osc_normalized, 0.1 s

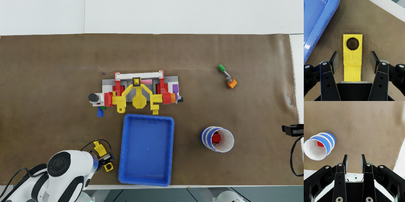R 430 -454 307, 0 0 -100, 8 -100 0, 31. L 252 234 29, -24 -12 -96, -48 88 1, 62. Camera 459 2 858, 12 0 -99, -1 -100 0

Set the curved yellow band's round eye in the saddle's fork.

[0.000, 0.000, 0.000, 0.000, 0.000, 0.000, 0.28, -0.003, 0.001, -0.002, 0.000, 0.000, 0.000, -0.42]
